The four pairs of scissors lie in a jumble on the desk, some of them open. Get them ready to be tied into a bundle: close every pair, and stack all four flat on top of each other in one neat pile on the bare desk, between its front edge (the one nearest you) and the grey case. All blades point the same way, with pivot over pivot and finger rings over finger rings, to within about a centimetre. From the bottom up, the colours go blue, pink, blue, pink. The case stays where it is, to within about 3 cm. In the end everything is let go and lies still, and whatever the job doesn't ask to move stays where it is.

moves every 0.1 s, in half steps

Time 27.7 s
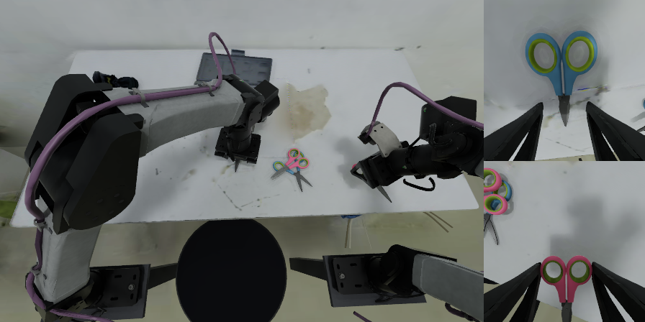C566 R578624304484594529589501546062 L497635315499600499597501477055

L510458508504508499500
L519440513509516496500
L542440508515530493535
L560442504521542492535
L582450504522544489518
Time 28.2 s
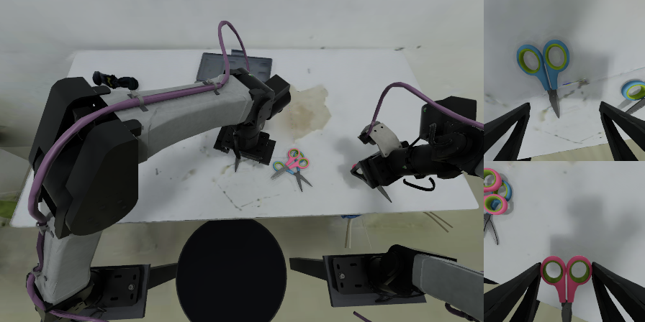C566 R578624304484594529589501546062 L503630315500600504593501464090

L593458508522542487500
L596470513522538487500
L593492514518534490500
L588508513515532493500
L584508514513530493500
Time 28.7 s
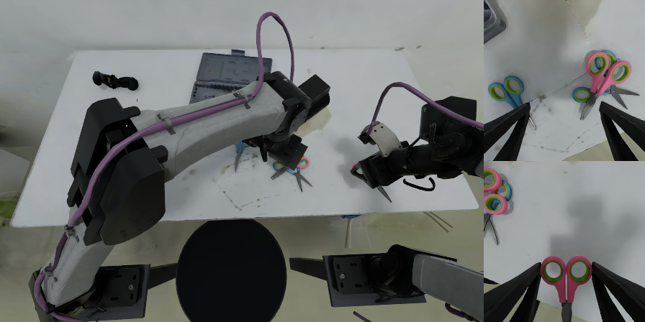C566 R578624304484594529589501546062 L522626315510598514582500443090

L566500513511526494500
L553496512511524494500
L543498512511524494500
L541502512511522492500
L541504512511522492500
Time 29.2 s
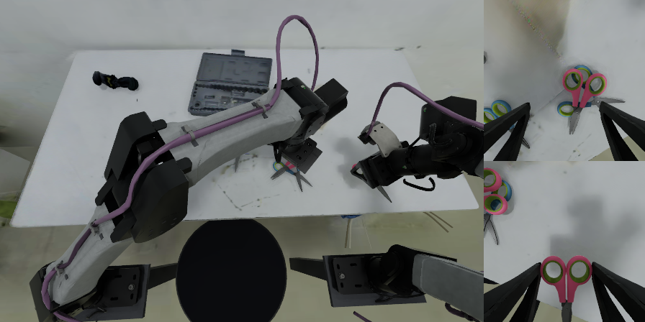C566 R578624304484594529589501546062 L531627315515597517573500432090

L541502512510518490500
L539498513508516490500
L537498513510516488500
L537500513510518488500
L535504511509522486500
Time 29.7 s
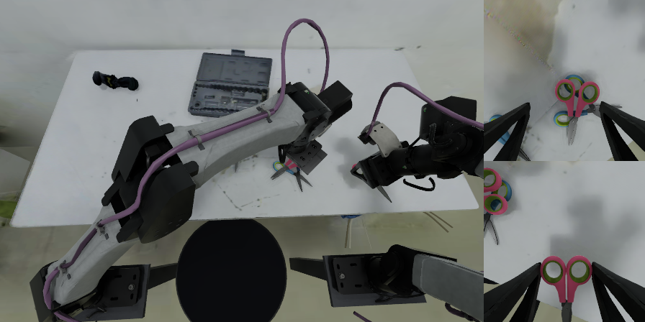C566 R578624304484594529589501546062 L535627317520596520567501426090

L530508506508522488500
L523506504504516491500
L524492505504510489500
L524486505504506489500
L519488504502506489500
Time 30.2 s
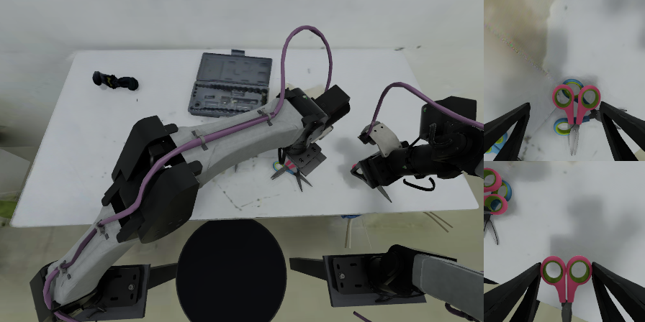C566 R578624304484594529589501546062 L536630317522596520562502422090

L517488505502504491500
L517488503502504491500
L513490504503504493500
L511490502501502496500
L506492501
